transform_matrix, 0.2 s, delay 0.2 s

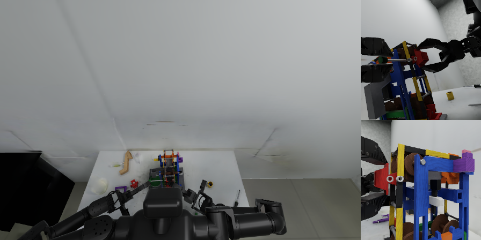R 252 -13 238, 48 88 0, 0 0 -100, 60. L 264 116 233, 47 -87 15, 34 1 -94, 15. Camera -91 -56 1232, 67 -3 -74, -2 -100 2
right matrix: 0.877 0.005 0.480 0.252 -0.480 -0.001 0.877 -0.013 0.005 -1.000 0.001 0.238; gripper: 0.060
left matrix: -0.816 0.336 0.471 0.264 -0.495 0.015 -0.869 0.116 -0.299 -0.942 0.154 0.233; gripper: 0.015

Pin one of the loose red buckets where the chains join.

right matrix: 0.877 0.009 0.481 0.266 -0.481 -0.002 0.877 -0.014 0.009 -1.000 0.002 0.238; gripper: 0.020
left matrix: -0.815 0.336 0.472 0.264 -0.497 0.014 -0.868 0.116 -0.298 -0.942 0.156 0.233; gripper: 0.000
